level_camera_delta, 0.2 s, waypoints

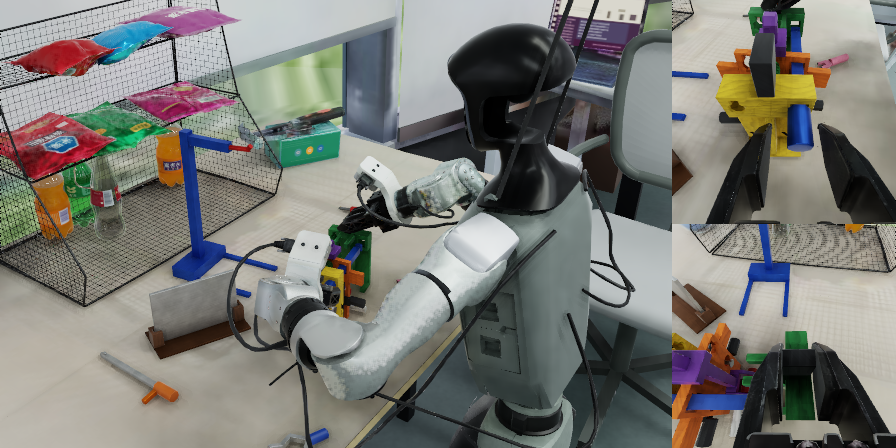R 19 594 1062, -80 50 32, 38 1 93, 22. L -15 621 904, 33 50 80, 93 -2 -37, 35. Camera 710, 0 49 87, 100 0 0

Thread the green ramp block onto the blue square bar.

R500500500500500500478 L501500501500500500491
